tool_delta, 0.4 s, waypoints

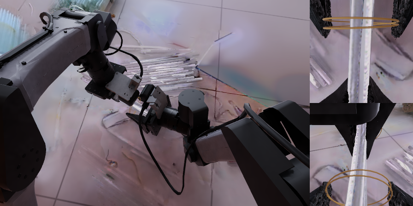R -43 530 232, -86 29 42, 45 4 89, 61. L -97 524 260, 21 97 -13, -49 -1 -87, 14. Camera 581, 2 91 42, 100 -2 0

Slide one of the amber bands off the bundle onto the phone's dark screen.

R513501496499503498493 L501500500500500501498
